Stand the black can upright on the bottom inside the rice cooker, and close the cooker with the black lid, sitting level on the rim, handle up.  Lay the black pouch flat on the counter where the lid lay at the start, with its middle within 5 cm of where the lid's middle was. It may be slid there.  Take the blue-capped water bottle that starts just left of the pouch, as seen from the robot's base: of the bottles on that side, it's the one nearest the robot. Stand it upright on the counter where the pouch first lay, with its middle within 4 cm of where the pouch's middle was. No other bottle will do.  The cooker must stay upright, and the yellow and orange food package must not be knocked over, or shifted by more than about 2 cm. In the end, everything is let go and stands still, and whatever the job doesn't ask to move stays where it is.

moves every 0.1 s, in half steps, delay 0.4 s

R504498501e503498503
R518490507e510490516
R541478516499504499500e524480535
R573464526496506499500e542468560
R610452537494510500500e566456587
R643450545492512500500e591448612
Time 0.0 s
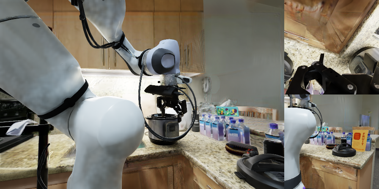C498 R535528390509596528433485573086e447440290

R672454549489514500500e617446632
R696464551486514503500e641452645
R718476549484516504500e662464652
R733490545483516506500e680482654
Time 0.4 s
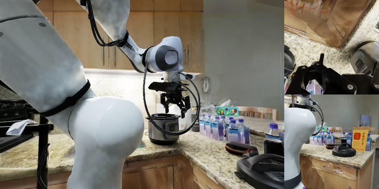C498 R543523394511595528435485575086e450438295

R747506537483516506500e694504648
R754522527483516506500e704526638
R754540516484516504500e709548623
R752556501486516506500e707570607
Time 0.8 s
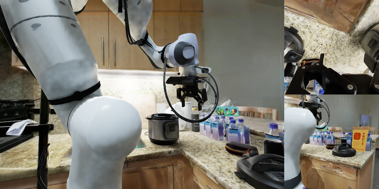C498 R568516400515596525441489580086e465432311

R740568487486516506500e702586590
R725576477489516506500e691600573
R704580470489514506500e674610556
R681578464490512504500e655612540
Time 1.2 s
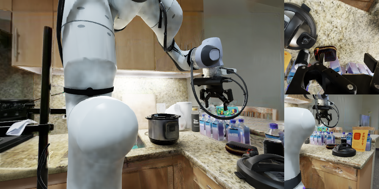C498 R602519402517597518449493586086e490434328

R657572463491512503500e634610528
R630562464493510504500e612600519
R601548471494508503500e588586512
R572528482497506503500e564564507
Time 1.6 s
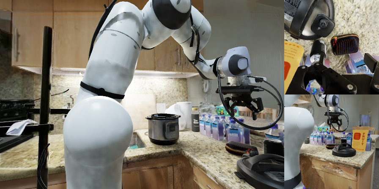C498 R635533396517598511457498590086e515446338

R544510493e541544504
R525496500
R514490503
R510490501
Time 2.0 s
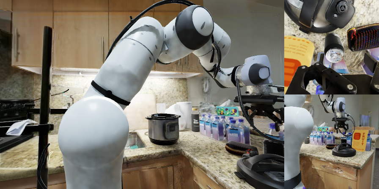C498 R649543390517598508461499592086e528456341

R507492499
R509494497
R509496497
R507498499
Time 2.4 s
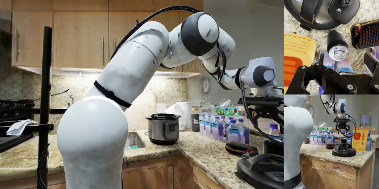C498 R652544390517598508461499592086e531460341

R504500499
hold
hold
hold
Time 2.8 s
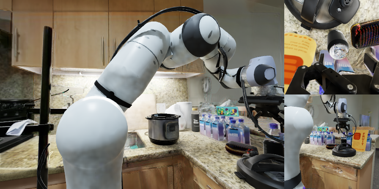C498 R653543390516598507462499592086e532460341

hold
hold
hold
R507528501
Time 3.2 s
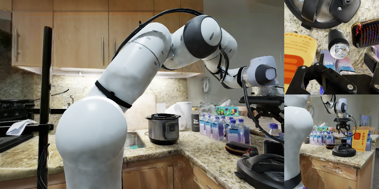C498 R654543390516599507462500593086e533462341

R516556504
R523580506
R527574507
R530568510
R530556510
R527546510501498493500
R524538510501498493500
R523532509501498493500
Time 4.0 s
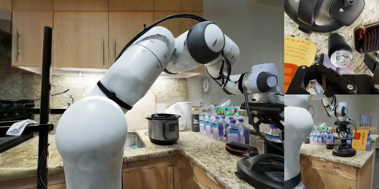C498 R654554390513599506462499593086e536466342

R521526510501498493500
R520524509503498494500
R520522509
R518522507503498494500
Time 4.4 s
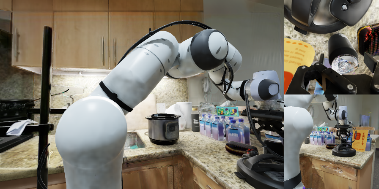C498 R656560390513599506462500593086e538469343

R518522507503498494500
R517516509503498494500
R517510509503498494500
R516504507501498493500
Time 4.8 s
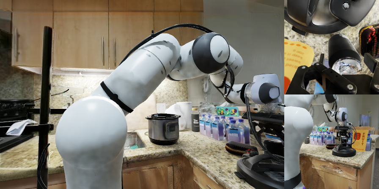C498 R656563391513599506462500593086e539471343

R516502507501498493500
R514502506501498493500
R513502507503500494500
R510504504
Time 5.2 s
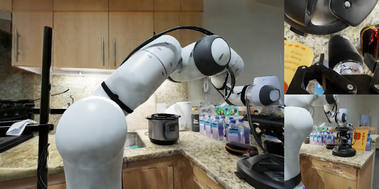C498 R657566391513599506462500593086e540472344

R506504503
R503502503
hold
hold
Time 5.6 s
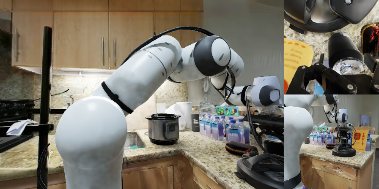C498 R658565391515599506462500593086e540473344

hold
R499500501500498500460
R499500501500500500460
R497500500500500500460
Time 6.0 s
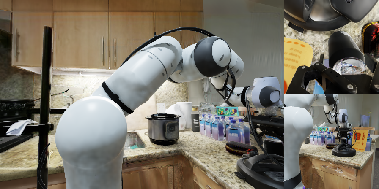C498 R659566392516598507462500593086e540473344

R499498499500500500460
R499498499500500500460
R499496499500500500460
R499456499500500500460
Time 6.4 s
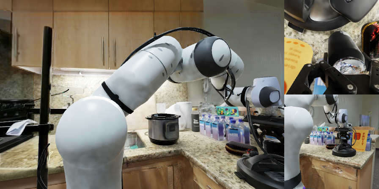C498 R659566392516598507462500592070e540473344

R499414499
R494374500
R484342501
R470330507
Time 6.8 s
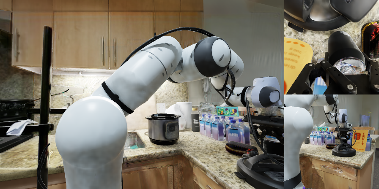C498 R659566392516598507462500592068e540473344

R459332513
R445342521
R436354527
R431362532497502506490
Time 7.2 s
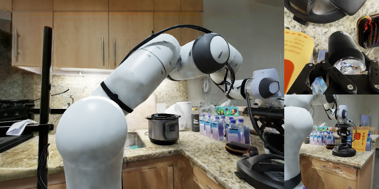C498 R660553393518598507462500592068e538470343

R428364532497504506490
R445400518497504503490
R463434503
R477466489497504503490
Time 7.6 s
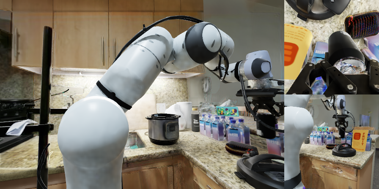C498 R655532398517598508460500592068e533463343

R485484482496506504490
R487488482496506504490
R490486484
R493484490
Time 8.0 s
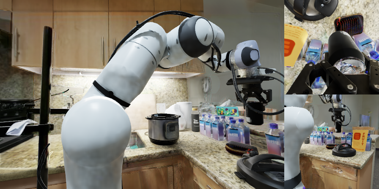C498 R649519403517598509460499591068e529459344

R494486494
R497490497
hold
hold
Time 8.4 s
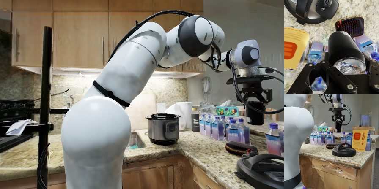C498 R647519401516599507462500592068e529459344

R500504503
R500504503
R500504503
R500504503
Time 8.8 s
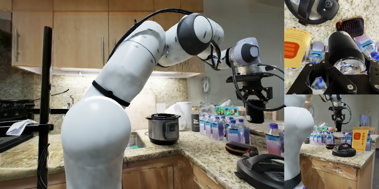C498 R647517400516599506462500593068e528458344

R501504501
R501504501
R501504501
R501504501
R503504500
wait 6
R490496521501496499490e494496506
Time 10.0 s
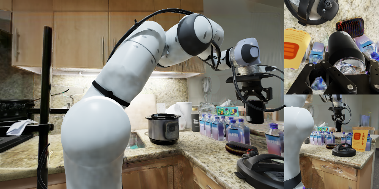C498 R647517401515599506462500593068e528458344

R457492570501492499490e480490520
R404484642499484499490e457482539
R338474714499476499490e429470559
R358474675499480499490e435470548
R308468693499476499490e413458549
R263464695499472499490e395450542
R314472633496480499490e415456525
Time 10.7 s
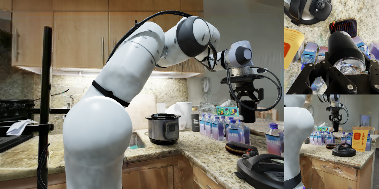C498 R641517412515599508458499591068e526458347

R267470646497476497490e398450522
R235470639497472497490e390450514
R296478592499480499490e412456502
R273476586499478499490e407456497
